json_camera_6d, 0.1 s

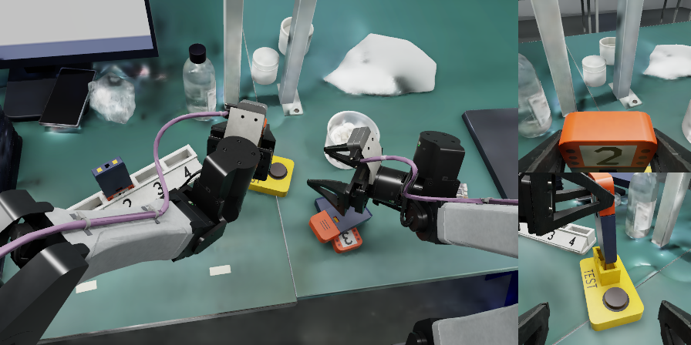R 113 -9 688, -88 -27 40, 45 -74 49, 72. L -16 -79 682, 21 -69 69, 97 23 -7, 53. Camera 707, 8 -51 -86
{"right": {"position": [0.113, -0.009, 0.688], "rotation": [-0.166, -0.613, -0.773, 0.451, -0.744, 0.493], "gripper": 0.072}, "left": {"position": [-0.016, -0.079, 0.682], "rotation": [0.117, -0.687, -0.717, 0.970, 0.233, -0.065], "gripper": 0.053}}

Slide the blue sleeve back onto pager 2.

{"right": {"position": [0.113, -0.009, 0.688], "rotation": [-0.167, -0.613, -0.772, 0.452, -0.744, 0.493], "gripper": 0.072}, "left": {"position": [-0.019, -0.065, 0.704], "rotation": [0.141, -0.717, -0.683, 0.970, 0.237, -0.048], "gripper": 0.012}}
